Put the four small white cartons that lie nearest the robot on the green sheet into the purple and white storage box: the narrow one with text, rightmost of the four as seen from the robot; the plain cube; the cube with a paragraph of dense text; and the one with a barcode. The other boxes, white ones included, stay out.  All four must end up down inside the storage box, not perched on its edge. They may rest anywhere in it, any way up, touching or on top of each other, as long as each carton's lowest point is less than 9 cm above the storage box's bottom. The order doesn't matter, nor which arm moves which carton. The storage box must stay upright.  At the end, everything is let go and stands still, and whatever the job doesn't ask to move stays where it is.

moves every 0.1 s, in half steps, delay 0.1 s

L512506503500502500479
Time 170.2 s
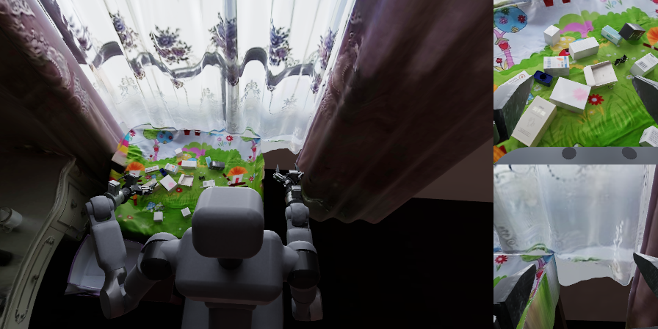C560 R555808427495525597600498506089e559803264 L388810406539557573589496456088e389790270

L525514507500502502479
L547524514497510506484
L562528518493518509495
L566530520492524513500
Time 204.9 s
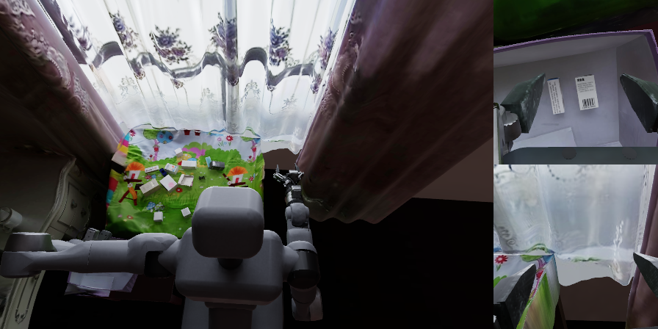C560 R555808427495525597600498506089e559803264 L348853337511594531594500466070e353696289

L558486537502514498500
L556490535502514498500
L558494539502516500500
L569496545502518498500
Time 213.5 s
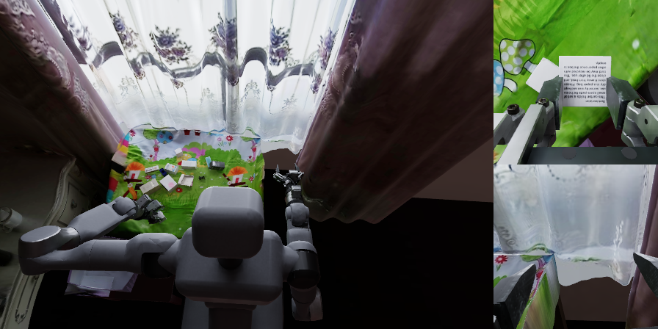C560 R555808427495525597600498506089e559803264 L395849370527594523566500425034e350713295

L422506462498480502490
L447506471498486502490
L449506474498486502490
L443504471500484500490
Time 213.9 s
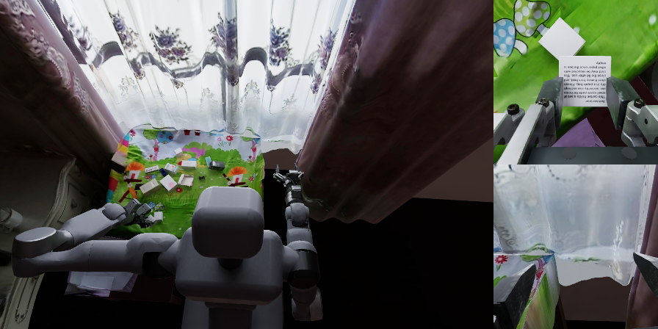C560 R555808427495525597600498506089e559803264 L384849366524594525574499433034e351706292

L424506462498482502490
L447506471498488502490
L449506474498486500490e505476505
L441504469500482500490e505474505
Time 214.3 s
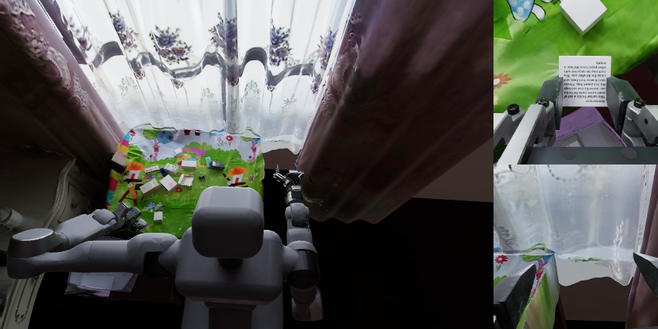C560 R555808427495525597600498506089e559803264 L374849361522594528581499441034e352702291

L418504462498480504490
L447504471498488502490
L449504474498488502490
L441504469500484500490
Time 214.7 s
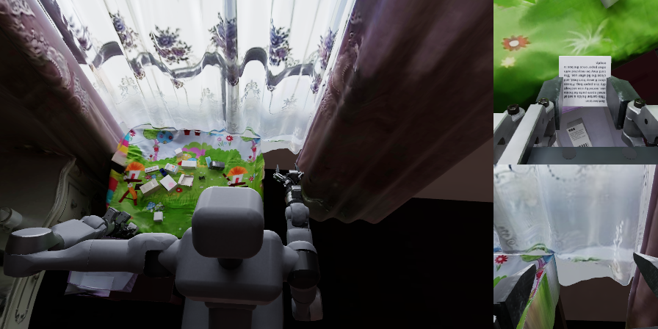C560 R555808427495525597600498506089e559803264 L363849356518594530586500449034e352698291

L422504460500480502490
L445504469498486502490
L447504471498488502490
L439504470498484500490
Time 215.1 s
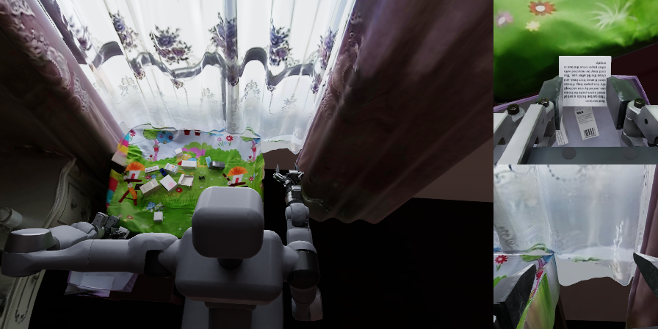C560 R555808427495525597600498506089e559803264 L352849351515594532592499460034e353696291

L422506460498480502490
L449504474498488502490
L453510472498490502490
L443514471500484500490
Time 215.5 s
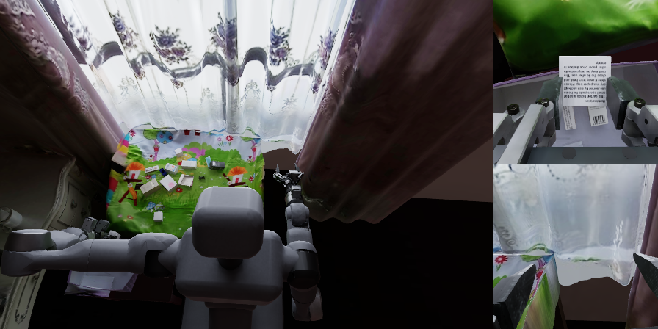C560 R555808427495525597600498506089e559803264 L342850347511594533595499469034e353696291

L447516471498486502490
L451522472498488502490
L451528474500486500490
L444540467498486502490
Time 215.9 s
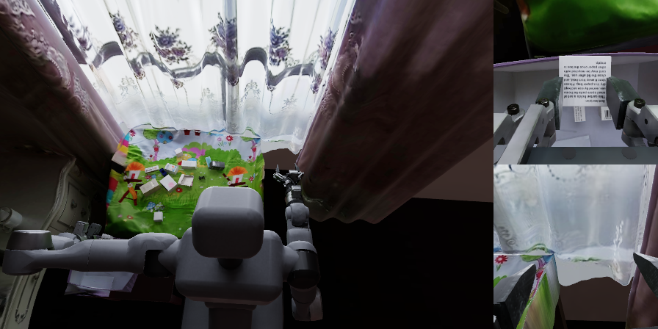C560 R555808427495525597600498506089e559803264 L332853343508594534598499479034e352699292

L443544469498490502490
L455552474498494500490
L455558474
L464566479
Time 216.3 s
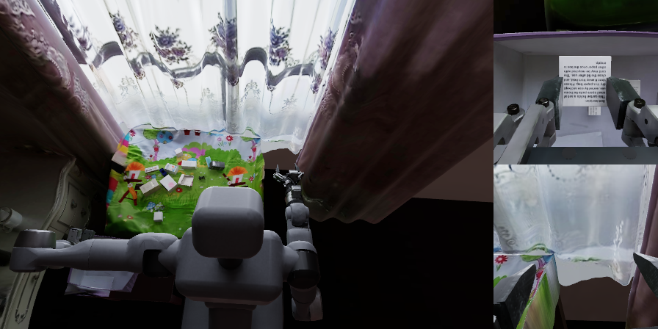C560 R555808427495525597600498506089e559803264 L323862339506594534599499485034e350708295

L468570480
L478548483
L482550486
L483562490
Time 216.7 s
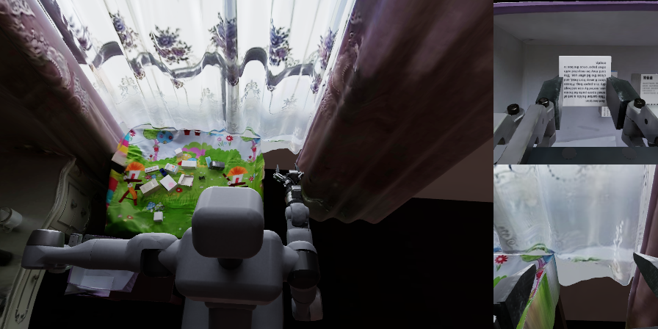C560 R555808427495525597600498506089e559803264 L318874337505594534599500486034e350722299

L493570489
L491562489
L487552490
L495548491
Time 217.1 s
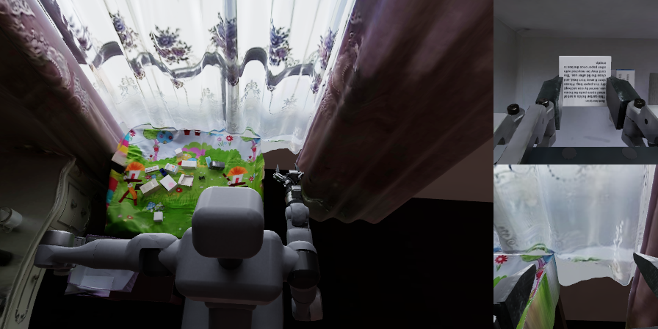C560 R555808427495525597600498506089e559803264 L318887336506594534599499486034e350733301

L495532493
L493526493e505528493
L495524493e505526491
L499524494
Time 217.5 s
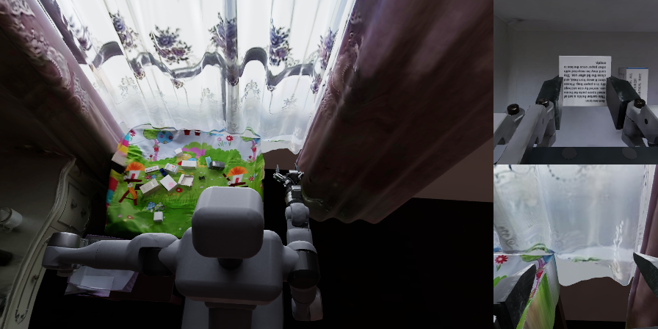C560 R555808427495525597600498506089e559803264 L317892336506594534599499485034e351739301

L499520494
L497516496
L497512496
L499512496
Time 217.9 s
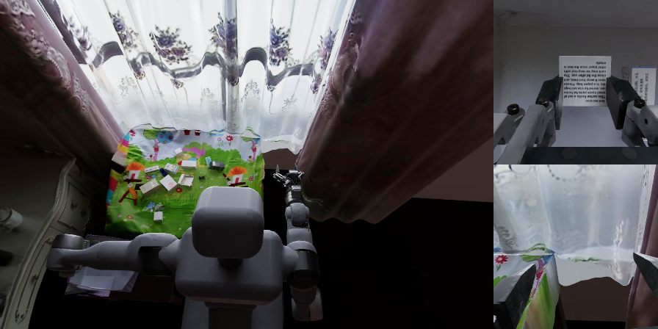C560 R555808427495525597600498506089e559803264 L317895336506594534599499485034e352743301

L499514494
L501514494
L500508496500500500522
L499504496500500502522
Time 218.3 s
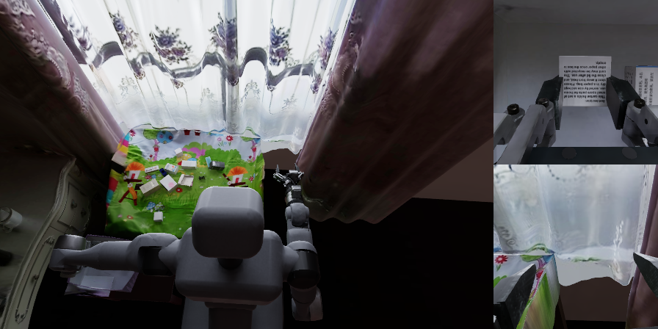C560 R555808427495525597600498506089e559803264 L317897336506594534599499486035e353745301

L499502496500500502520
L502502496500500500508
L500500496
L499500494
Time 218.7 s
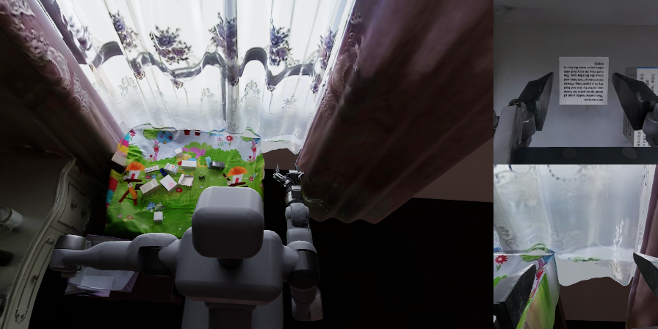C560 R555808427495525597600498506089e559803264 L317897336505594534599500486055e353745301

L499502494
L499502496
L499502496
L500502496
L502502496
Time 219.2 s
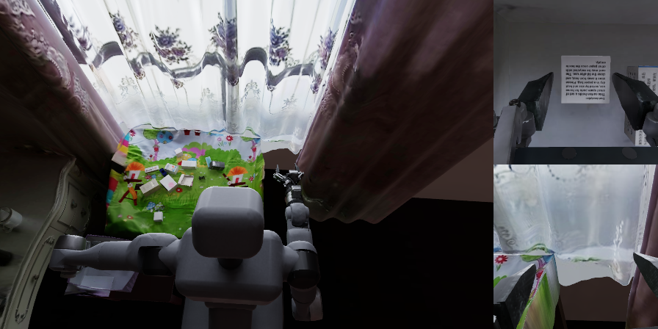C560 R555808427495525597600498506089e559803264 L317897336505594534599500486055e353745301

L502502496
L502502496
L500502496
L500502496
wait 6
L500486500
L500472500
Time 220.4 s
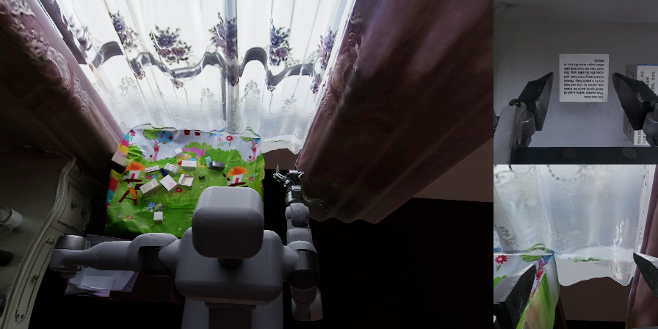C560 R555808427495525597600498506089e559803264 L318897335505594534599500486055e352743301

L496446500
L500432502
L505412505
L513402508
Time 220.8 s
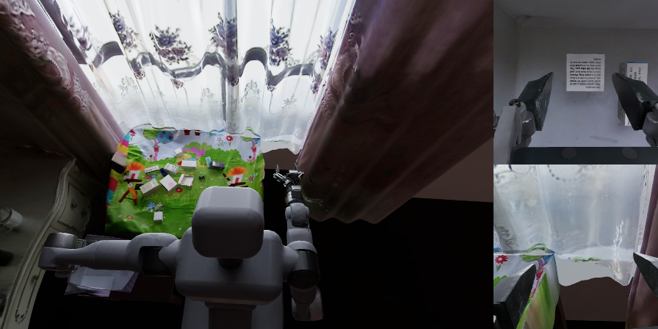C560 R555808427495525597600498506089e559803264 L316884335504594533599500486055e350731300

L519408512500500498516
L524420515500500498516
L534434518500498498512
L534438520
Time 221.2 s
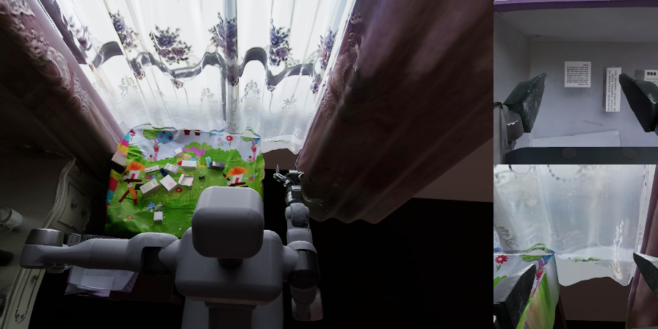C560 R555808427495525597600498506089e559803264 L318869336504594533599501486069e350715298

L541444525502496496500
L543448527502494498500
L549456530500494498500
L556462535500494498500e510456503
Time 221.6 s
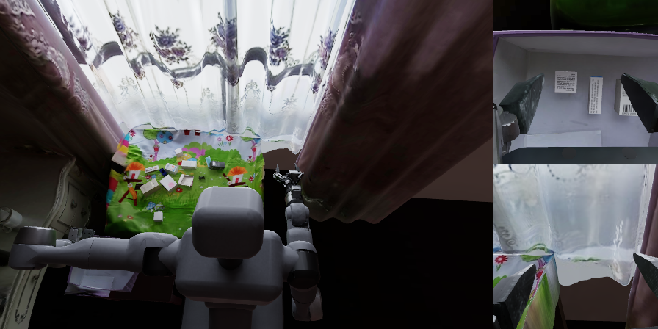C560 R555808427495525597600498506089e559803264 L325858340503594533599500490071e351703296

L560470540e509464505
L564476534500496498500
L570484537500494498500
L572488541500494498500
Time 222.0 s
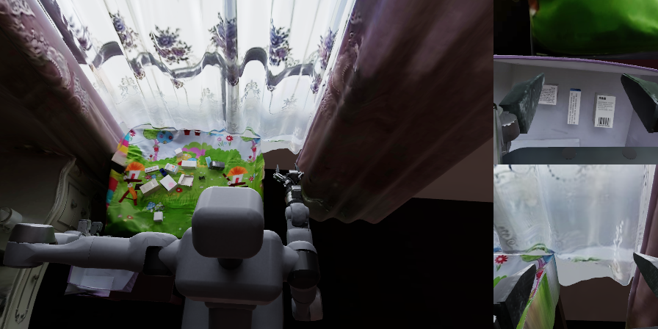C560 R555808427495525597600498506089e559803264 L335853346502594533600500494071e353697296

L564490538
L562492538502496498500
L562494540502494500500
L573496545502494498500
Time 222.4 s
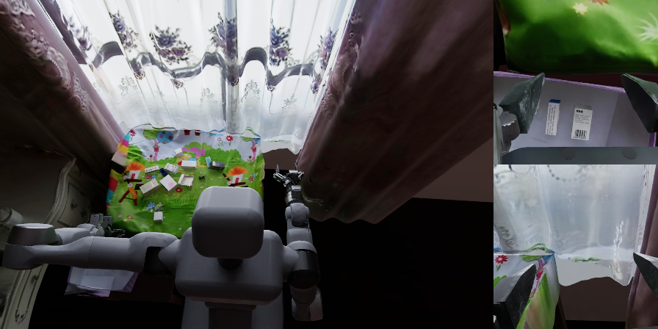C560 R555808427495525597600498506089e559803264 L346852353500594533600501498071e353696295

L551498530
L551498530500496498500
L552498535500494500500
L577496548502496496500
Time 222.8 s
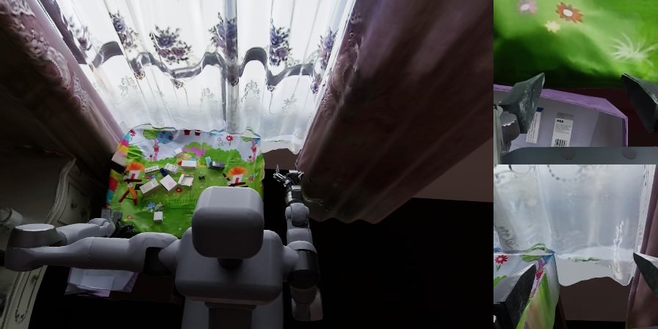C560 R555808427495525597600498506089e559803264 L356852359498594533600501502071e352699295

L549496528
L549498530502498498500
L552500535500494500500
L577500546500494496500
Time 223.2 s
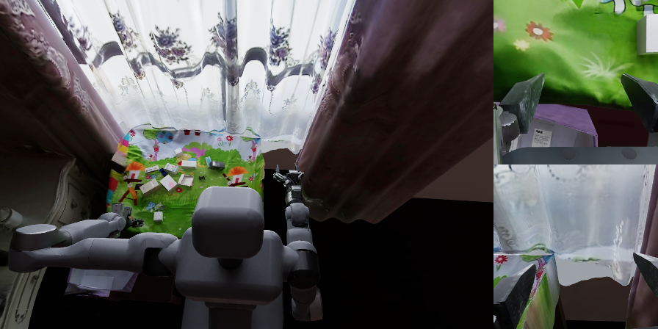C560 R555808427495525597600498506089e559803264 L366852365497594533600501505071e351703295

L548498532
L545500530502498498500
L543504529
L556504533502498498500
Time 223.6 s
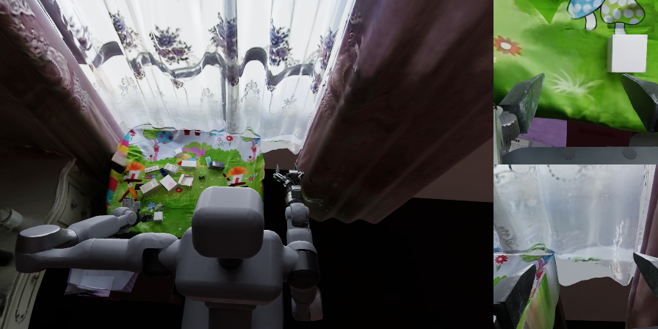C560 R555808427495525597600498506089e559803264 L378853372497594533600500508071e350711296

L532500522
L526502517
L522506517500498500500
L526508517
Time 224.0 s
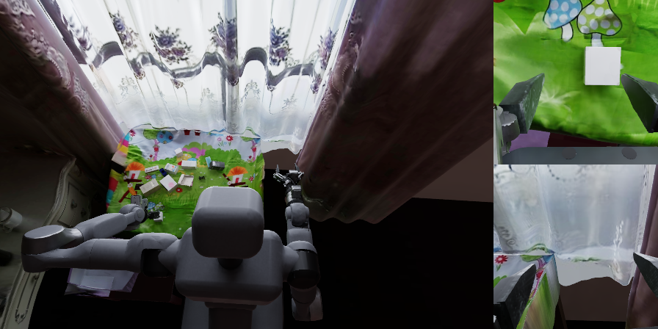C560 R555808427495525597600498506089e559803264 L383854375497594534600500510071e349718298

L518504514
L513502512
L507502509
L505506509
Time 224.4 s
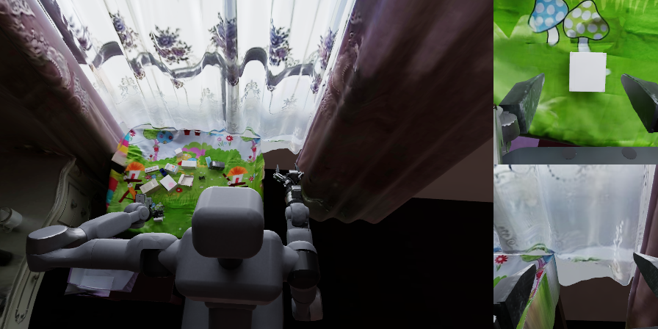C560 R555808427495525597600498506089e559803264 L386855377497594534599500510071e349722299

L503508506
L505510507
L503508506
L501504504
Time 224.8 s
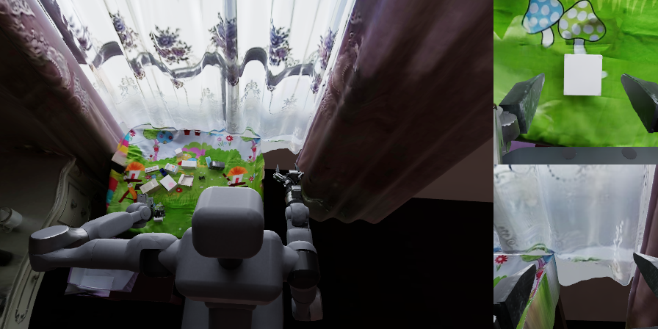C560 R555808427495525597600498506089e559803264 L388857378497594534599500510071e349724299

hold
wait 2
L498508502
L498518502
L500532500
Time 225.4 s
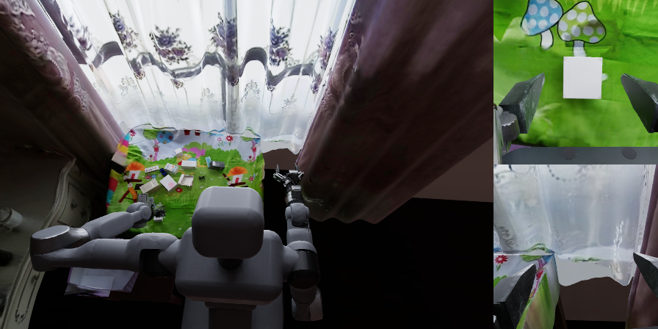C560 R555808427495525597600498506089e559803264 L388859378497594534600500510071e350726300

L500538498500502500500
L499538494
L497534494
L499526496
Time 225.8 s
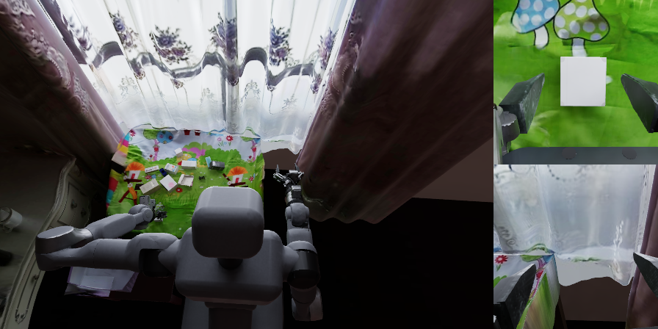C560 R555808427495525597600498506089e559803264 L388865379497594535600500509071e350730301

L500518496
L498510498498500500460
L499506496498500500460
L500502498500500500460
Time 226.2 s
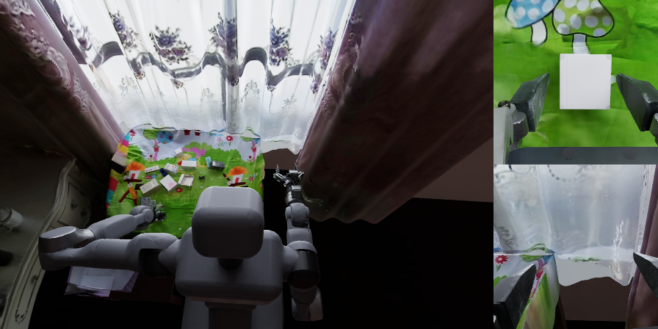C560 R555808427495525597600498506089e559803264 L387868378497594534600500509043e350733301

L502500498500500498460
L502500498500500498467
L498500498500500500467
L496500498500498500467
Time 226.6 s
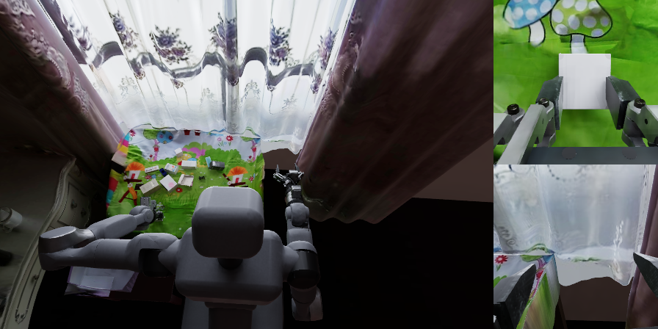C560 R555808427495525597600498506089e559803264 L388868379498594534600499509034e350733301

L497486496
L499472496
L500450498
L504436502
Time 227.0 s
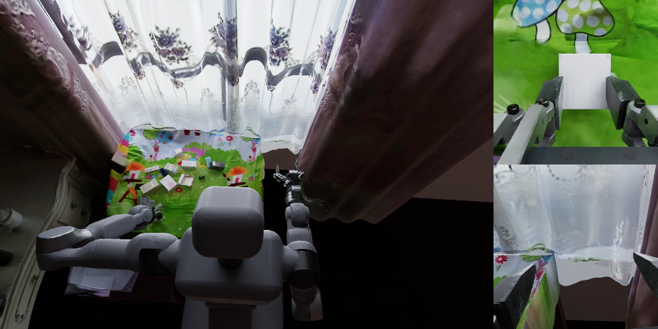C560 R555808427495525597600498506089e559803264 L387864378497594534600499510034e350730301

L501444504
L503462504
L504482500
L502492502
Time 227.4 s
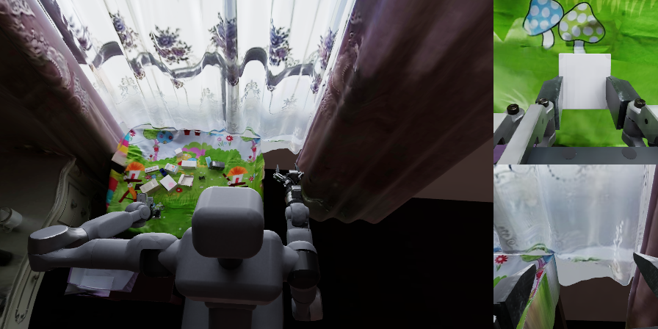C560 R555808427495525597600498506089e559803264 L387855378497594534600499510035e349723299

hold
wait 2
L491490493
L480484485
L462486469500502502490
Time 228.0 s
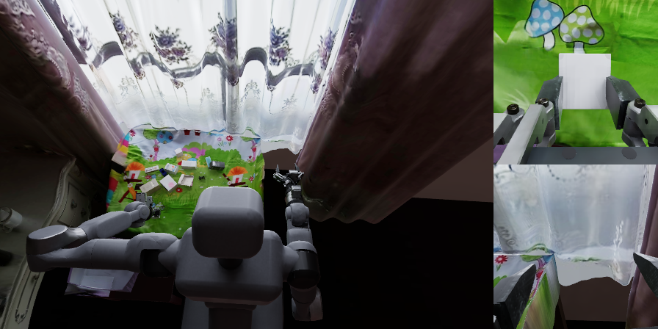C560 R555808427495525597600498506089e559803264 L386853378498594535600499509035e349720298

L453494456498504502490
L442498447498506502490
L438500448
L442502450498504502490
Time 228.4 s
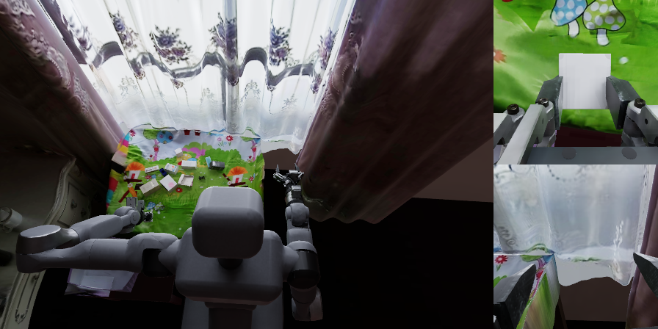C560 R555808427495525597600498506089e559803264 L376851370499594535600499506035e350708296

L443504453498504500490
L442504450498506500490
L432504445498506502490
L453504460
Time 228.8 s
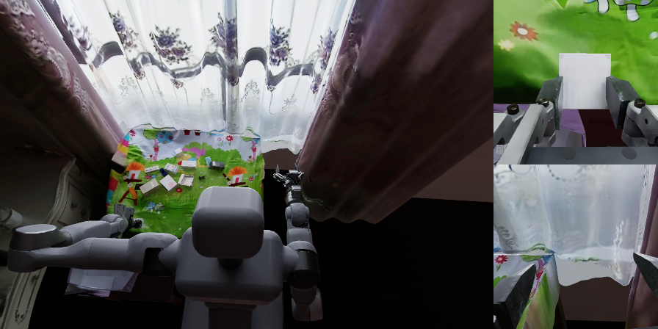C560 R555808427495525597600498506089e559803264 L366851361501594535600498501035e352700295

L453504460498502502490
L449502457498504502490
L430502445498504504490
L452502462
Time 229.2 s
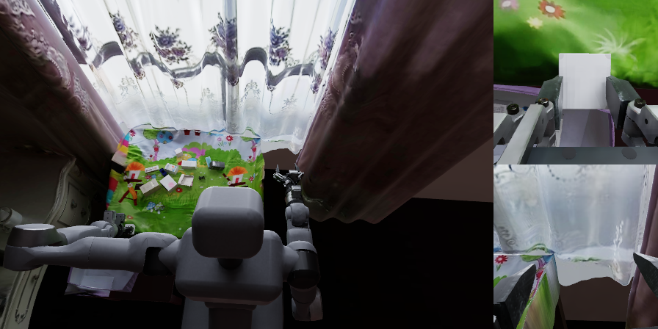C560 R555808427495525597600498506089e559803264 L358851355501594535600499499035e353696295

L453504458498504502490
L449502457498506500490
L430502445498504502490
L450502462e502492514
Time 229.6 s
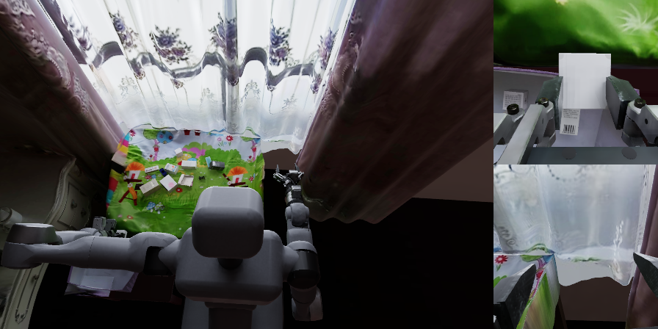C560 R555808427495525597600498506089e559803264 L349851348503594535600499496035e354694295

L453504458498504502490e502496514
L449504455498506500490
L432504447498506502490
L434510448498506502490
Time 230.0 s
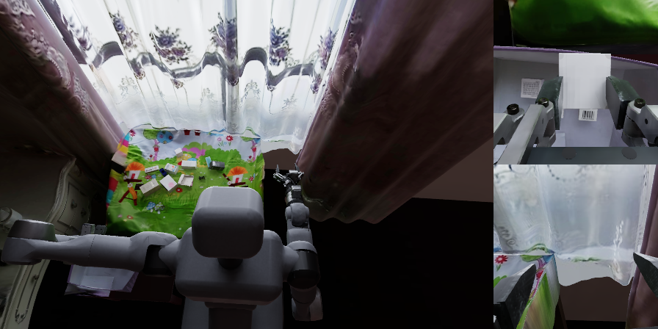C560 R555808427495525597600498506089e559803264 L339851341504594535600499492035e354693297

L436516448498506502490
L455514460
L456520462
L456528462500504500490
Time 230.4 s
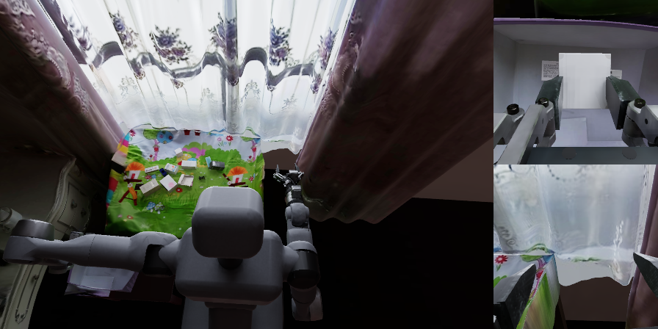C560 R555808427495525597600498506089e559803264 L328854333505594535599499489035e352698298

L451540456498506502490
L449544457
L460550465
L464556467
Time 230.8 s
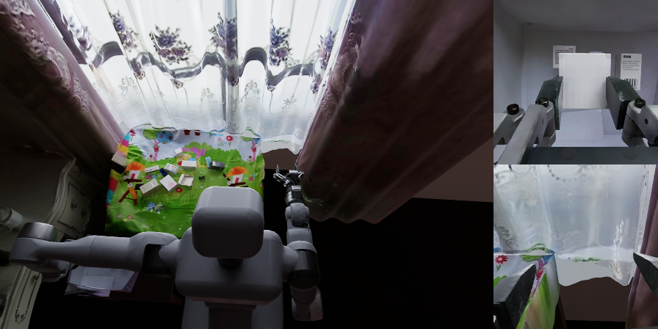C560 R555808427495525597600498506089e559803264 L320863326505594534599499487035e351708298

L469564474
L473568476
L480546483
L485546488
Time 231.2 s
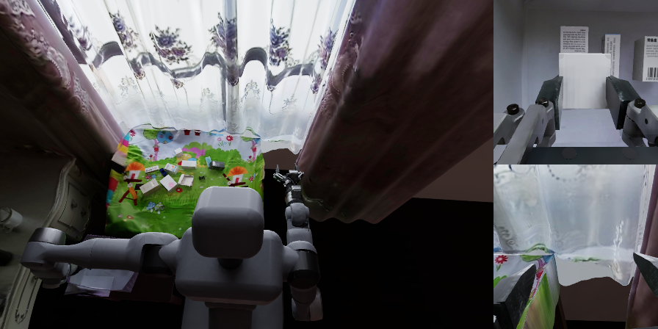C560 R555808427495525597600498506089e559803264 L317875322506594534599499487035e349721299

L485558490
L495566489
L493560489
L487550492
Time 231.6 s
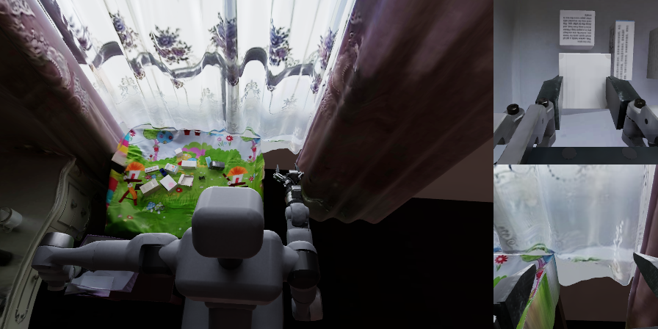C560 R555808427495525597600498506089e559803264 L316885322505594534599499487035e350731298

L493546493
L495530495
L495522495
L495522495
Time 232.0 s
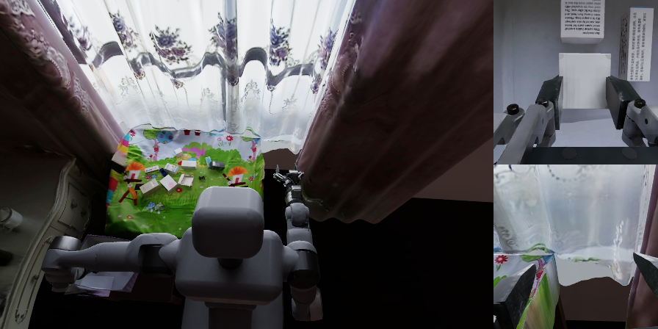C560 R555808427495525597600498506089e559803264 L315893322505594534599500486035e352741298

L499522494
L499518494
L497516496e505520489
L499512496e503514488
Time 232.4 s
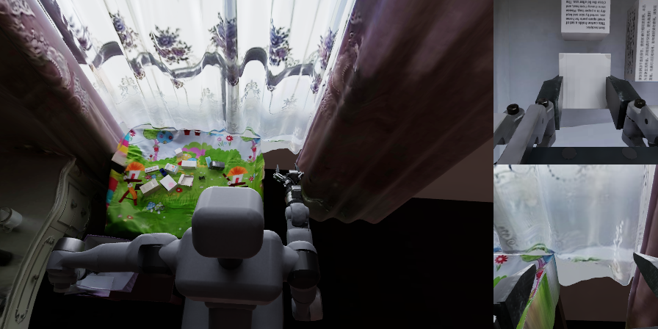C560 R555808427495525597600498506089e559803264 L315896321505594534599500486035e353745298

L499510496
L499512494
L501514494
L501508494500502500524
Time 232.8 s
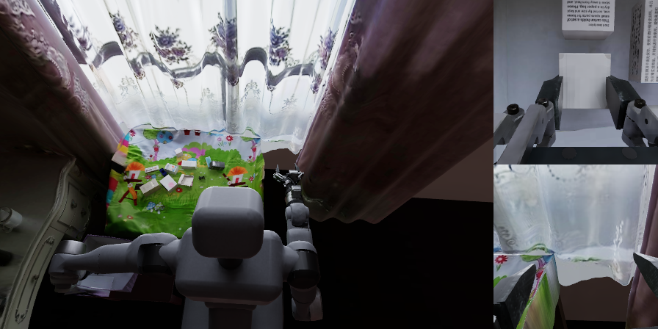C560 R555808427495525597600498506089e559803264 L315899321505594534599500487035e353747297

L499502496500502500524
L499500496500502500521
L500502496498500500508
L503502494
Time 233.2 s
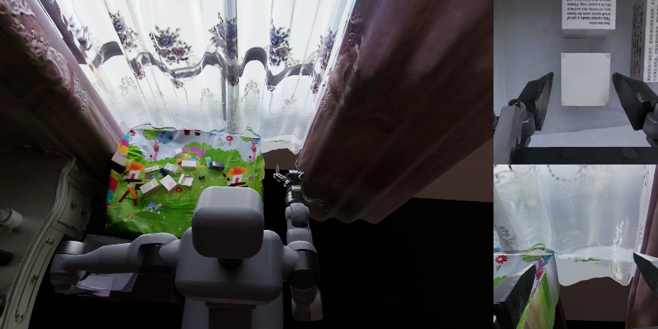C560 R555808427495525597600498506089e559803264 L314899321505594534599500486056e354748297

hold
hold
hold
hold
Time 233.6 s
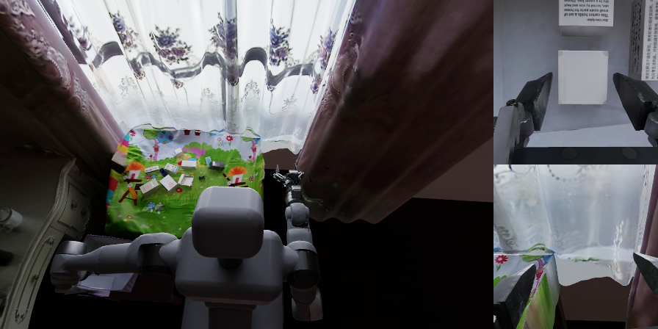C560 R555808427495525597600498506089e559803264 L315899321505594533599500486057e353748297

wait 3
L500488500
L500474500
L498454500
L502442496
L507424495500500498531
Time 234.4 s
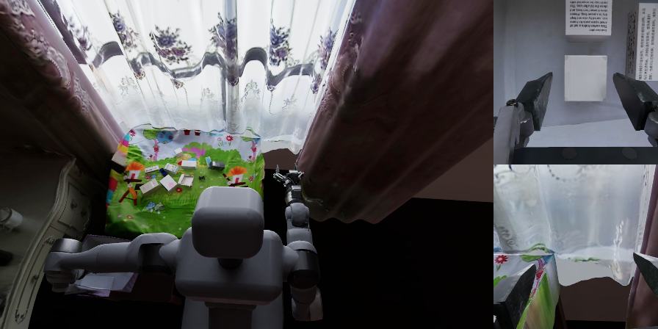C560 R555808427495525597600498506089e559803264 L314892322504594534599500486057e352740297

L509414495500500498531
L509404495500500498523
L511400495498500498508
L511406493
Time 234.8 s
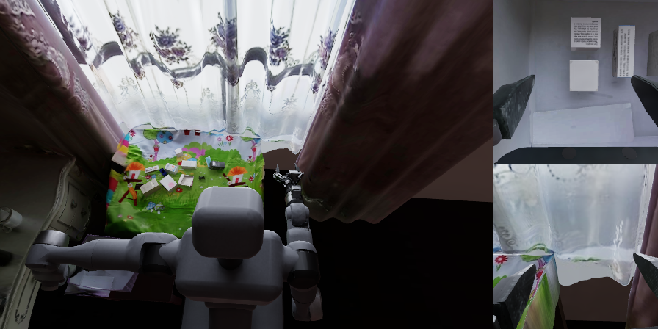C560 R555808427495525597600498506089e559803264 L313871322505594534599500486088e350720299

L511414495
L513432496
L509442495
L507462495
